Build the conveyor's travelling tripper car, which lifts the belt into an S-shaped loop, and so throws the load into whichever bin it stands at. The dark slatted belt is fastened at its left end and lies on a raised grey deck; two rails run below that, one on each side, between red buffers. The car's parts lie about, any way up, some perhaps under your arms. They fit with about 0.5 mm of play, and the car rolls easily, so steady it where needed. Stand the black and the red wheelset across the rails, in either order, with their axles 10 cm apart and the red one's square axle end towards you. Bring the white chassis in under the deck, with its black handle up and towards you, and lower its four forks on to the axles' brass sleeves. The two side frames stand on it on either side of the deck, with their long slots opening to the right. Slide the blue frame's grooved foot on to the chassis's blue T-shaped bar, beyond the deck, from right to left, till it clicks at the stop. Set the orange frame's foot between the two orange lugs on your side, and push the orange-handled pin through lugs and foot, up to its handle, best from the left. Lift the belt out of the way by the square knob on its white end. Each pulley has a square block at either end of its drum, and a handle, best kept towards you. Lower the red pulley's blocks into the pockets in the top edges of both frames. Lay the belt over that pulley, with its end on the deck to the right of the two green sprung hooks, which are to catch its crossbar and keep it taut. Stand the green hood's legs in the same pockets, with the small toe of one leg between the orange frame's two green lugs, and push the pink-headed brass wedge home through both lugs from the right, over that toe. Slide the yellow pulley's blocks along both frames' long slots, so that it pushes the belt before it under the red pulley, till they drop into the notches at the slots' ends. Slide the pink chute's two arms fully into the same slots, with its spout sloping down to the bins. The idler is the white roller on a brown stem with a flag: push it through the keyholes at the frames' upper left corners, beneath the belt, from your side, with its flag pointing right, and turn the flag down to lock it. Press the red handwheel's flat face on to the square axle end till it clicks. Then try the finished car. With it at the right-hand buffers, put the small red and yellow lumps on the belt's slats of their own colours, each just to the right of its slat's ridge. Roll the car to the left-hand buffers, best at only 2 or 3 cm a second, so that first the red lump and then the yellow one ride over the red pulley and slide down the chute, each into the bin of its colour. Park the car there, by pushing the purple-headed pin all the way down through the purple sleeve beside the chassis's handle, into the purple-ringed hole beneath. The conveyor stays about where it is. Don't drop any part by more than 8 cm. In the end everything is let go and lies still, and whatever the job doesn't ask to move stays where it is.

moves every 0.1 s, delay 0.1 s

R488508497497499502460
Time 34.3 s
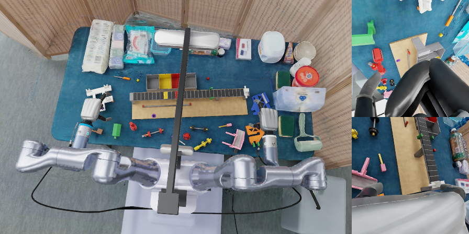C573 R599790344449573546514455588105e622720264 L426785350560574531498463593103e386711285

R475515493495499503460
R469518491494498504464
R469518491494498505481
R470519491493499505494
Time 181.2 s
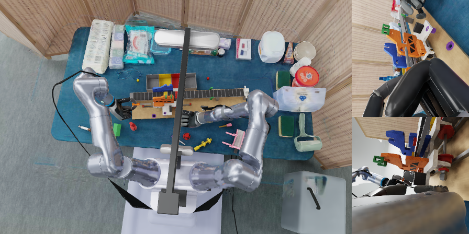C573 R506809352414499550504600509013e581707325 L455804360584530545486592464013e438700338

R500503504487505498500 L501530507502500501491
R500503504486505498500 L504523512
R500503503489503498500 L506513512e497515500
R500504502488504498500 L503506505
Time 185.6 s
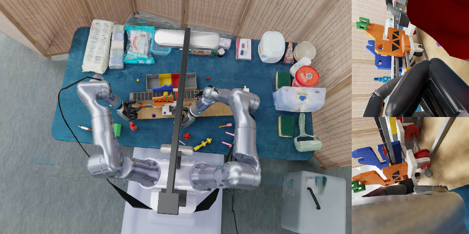C573 R501814356423525559507595470013e567709329 L461814364584527548488594469013e438707339

L512499501
L510500500
L508500499
L508500500
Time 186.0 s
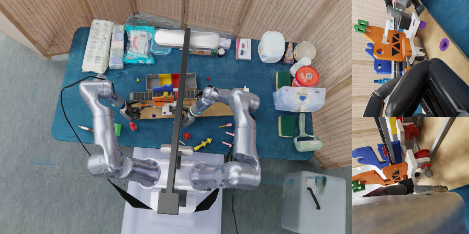C573 R501814356423525559507595470013e567709329 L464814364584527548488594469013e440706339

L508499500
L508499500
L506499500
L503500500
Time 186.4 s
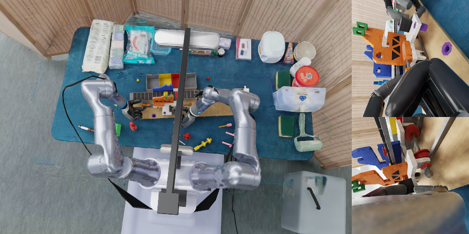C573 R501814356423525559507595470013e567709329 L467813364584527548488594469013e441705339

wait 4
L503500500
L506500500
L507500500
L504500500
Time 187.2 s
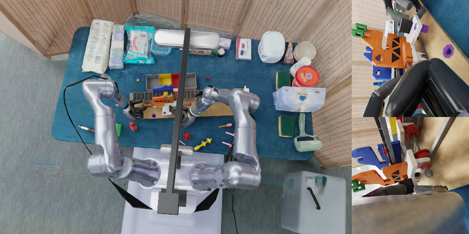C573 R501814356423525559507595470013e567709329 L469814364584527548488594469013e442705340

hold
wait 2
L503500500
L506500500
L505499500
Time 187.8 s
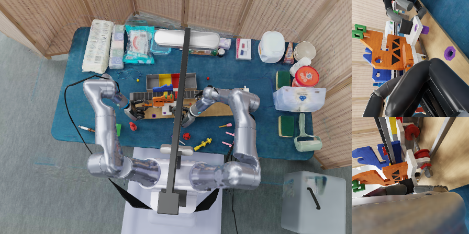C573 R501814356423525559507595470013e567709329 L470814364584527548488594469013e443705340

L506499500
L508499499
L508499499
L507499498
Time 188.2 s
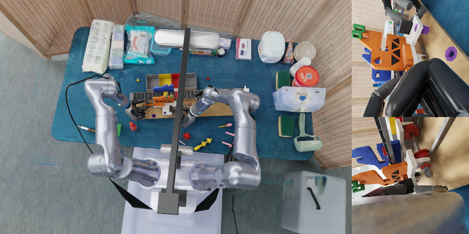C573 R502814356423525559507595470013e567709329 L470814364583528548487594469013e444705340

L506499498
L506499498
L506499498
L503499499
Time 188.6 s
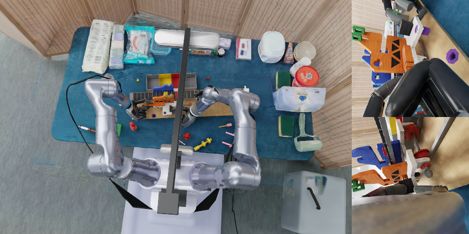C573 R501814356423525559507595470013e567709329 L472814364583527548487594469013e445705340

L502499499
L502499499
L502499498
L502499498
L502499499499500499514
L501499499499500499510
L500499498499500500518
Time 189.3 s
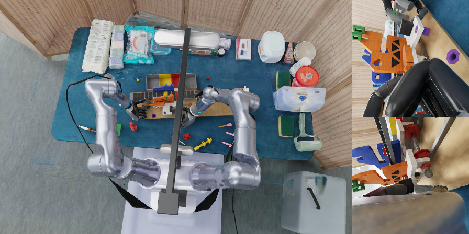C573 R501814356423525559507595470013e567709329 L472813364584527548488594468014e445704340

L496500498500500501514
L484497494500500501509
L473493491
R512496500 L470485494496493500500
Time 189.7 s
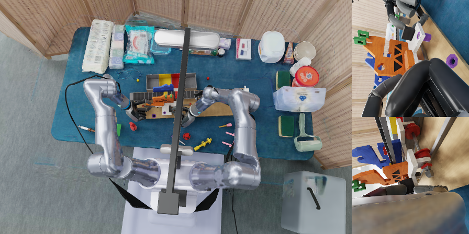C573 R501814356423524559507595470013e568708329 L470812362585526546488594468025e443703339

R523490500501499499500 L474478500491488498500
R532485500506495497500 L481474505489487497500
R534482497511491496500 L485474509488487497500
R535482497514490496500 L488477508488486497500
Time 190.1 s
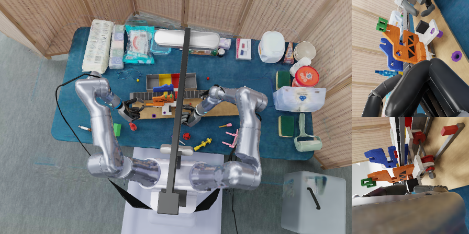C573 R509809355420522555510596476013e573703328 L463803362577530556499589454025e438700338

R533483498515490496500 L487480505487486498500
R532484498515490496500 L488484501487487498507
R531483498514490496500 L489487500487488498507
R531483497514490496500 L488492497486487499505
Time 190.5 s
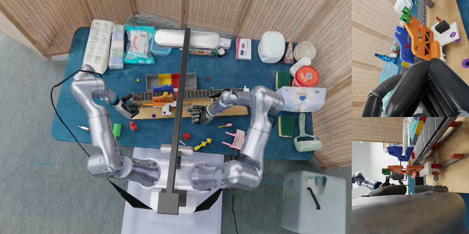C573 R522802353412516545518598499013e582693323 L460795363567538564514578439028e435699338

R531484497515490496500 L489495495486487499500
R531484497515490495500 L488498492485487500500
R531484497514490495500 L488500491485488501500
R530485497514490495500 L488501491485489501500
